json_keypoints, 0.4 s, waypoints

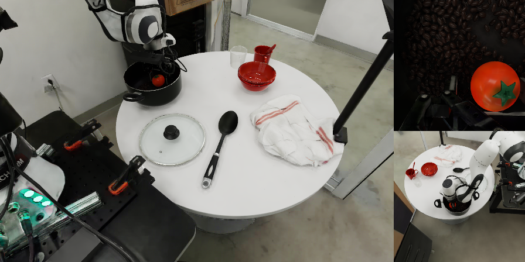R 606 247 34, -1 0 -100, -30 95 0, 76. Camera 66 -430 648, 49 43 -76, 62 -78 -4
{"arm": {"points": [607.4, 247.1, 154.4, 620.7, 200.7, 34.5, 591.4, 292.5, 34.4]}}

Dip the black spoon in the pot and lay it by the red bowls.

{"arm": {"points": [603.8, 239.5, 208.1, 617.5, 193.2, 88.2, 588.1, 284.7, 88.0]}}
